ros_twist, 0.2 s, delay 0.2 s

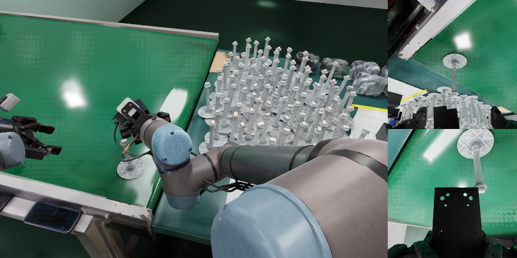R 533 178 246, 76 46 -46, -52 85 0, 63. L 437 386 247, 45 -64 -62, 82 58 0, 88. Camera -65 -24 792, 72 4 -69, 6 -100 0

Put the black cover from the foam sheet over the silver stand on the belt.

right_twist: {linear: {x: -0.004, y: 0.002, z: 0.000}, angular: {x: 0.00, y: 0.00, z: 0.00}}
right_gripper: {position: 0.023}
left_twist: {linear: {x: 0.000, y: 0.000, z: 0.000}, angular: {x: 0.00, y: 0.00, z: 0.00}}
left_gripper: {position: 0.088}
